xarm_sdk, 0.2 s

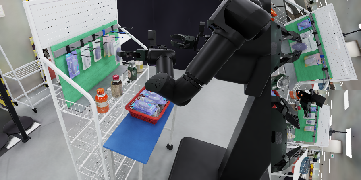R 340 -233 278, 99 15 7, 14 -99 9, 89. L 543 27 241, 100 2 -9, 0 -96 -28, 38. Camera 50 872 618, 36 -76 -54, -91 -42 0
right.set_servo_cartesian([340.3, -233.0, 277.7, 52.6, -83.8, 135.7])
right.set_gripper_position(850)
left.set_servo_cartesian([543.3, 26.7, 240.9, -108.6, -72.7, -70.8])
left.set_gripper_position(362)

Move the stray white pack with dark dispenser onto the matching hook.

left.set_servo_cartesian([546.8, 22.1, 241.6, -108.7, -72.2, -70.7])
left.set_gripper_position(216)
